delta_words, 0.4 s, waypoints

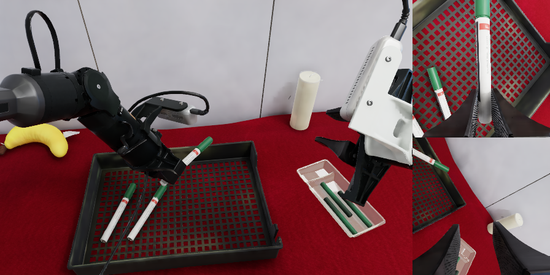R 163 292 322, -43 50 75, 42 -63 65, 33. L -80 442 373, 42 90 12, 75 -27 -60, 13. Camera 570, -2 69 73, 100 3 0

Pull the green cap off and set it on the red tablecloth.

R left 30 down 9 away 41 tipaway 9 ccw 8 tipright 8 close 1 L up 7 away 3 tipaway 1 tipright 1 close 13
